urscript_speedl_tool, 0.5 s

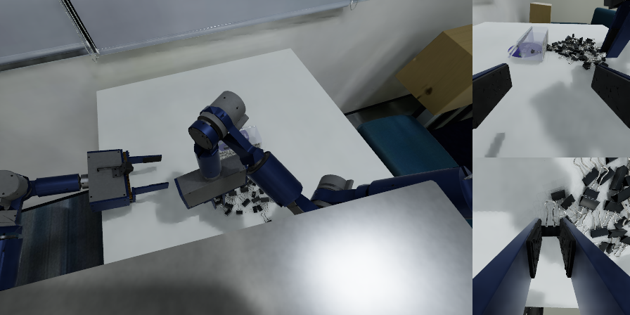R -52 596 222, 0 100 0, 91 0 42, 17. L -219 570 303, 87 35 34, 36 0 -93, 86. Base. Head -14 58. Camera 655, 0 85 52, 100 0 0

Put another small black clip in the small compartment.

speedl(in_tool([0.032, 0.012, -0.045, 0.01, 0.01, -0.07]), a=5) # right
rq_move(242) # right
speedl(in_tool([0.000, 0.000, 0.000, 0.00, 0.00, 0.00]), a=5) # left
rq_move(0) # left
set_base([0.000, 0.000, 0.000])
set_head([0.00, 0.00])
